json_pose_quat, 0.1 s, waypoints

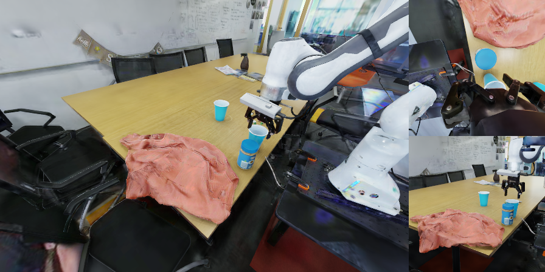R 381 125 173, 2 1 -100, 98 -22 1, 88. Camera 257 697 565, 45 -65 -61, -80 -60 4
{"arm": {"position": [0.381, 0.125, 0.173], "rotation": [0.001, 0.781, 0.625, 0.010], "gripper": 0.088}}

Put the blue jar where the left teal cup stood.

{"arm": {"position": [0.381, 0.125, 0.168], "rotation": [-0.003, 0.781, 0.624, 0.003]}}
